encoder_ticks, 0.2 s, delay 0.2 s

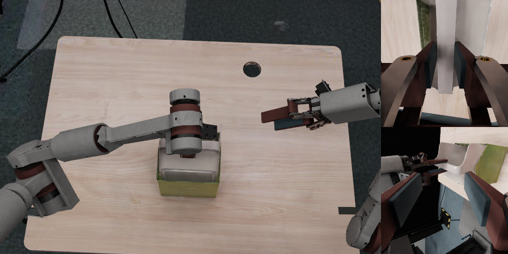R joints 143 -88 -74 -88 64 131 31, 465 -162 318, 1 83 -56, 10 -56 -82, 49. L joints -142 -104 156 -97 -40 120 5, 450 1 217, 15 -1 -99, -99 1 -15, 19. Camera 64 -17 1205, 39 2 -92, 4 -100 0
3674,1048,1209,1049,2774,3533,2402,49,436,866,3821,948,1591,3418,2107,19

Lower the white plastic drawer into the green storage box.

3669,1045,1208,1048,2773,3529,2401,50,472,869,3829,949,1629,3410,2125,0
